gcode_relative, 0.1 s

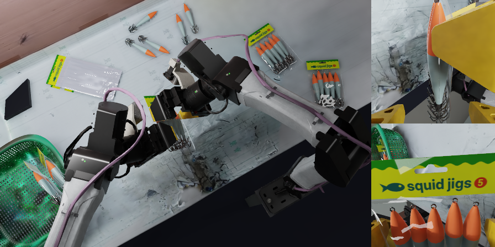R 298 -86 175, 8 72 -69, -9 -69 -72, 90. L 241 -39 202, -6 -69 -72, -7 -72 69, 58. Camera 58 3 1059, 22 -12 -97, -49 -87 0

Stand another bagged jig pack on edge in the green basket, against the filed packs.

T1 G91 G1 X-0.1 Y0.3 Z-0.2 A0.0 B0.0 C0.0 S74.0
T2 G91 G1 X-0.1 Y0.4 Z0.1 A0.0 B0.0 C0.0 S57.7
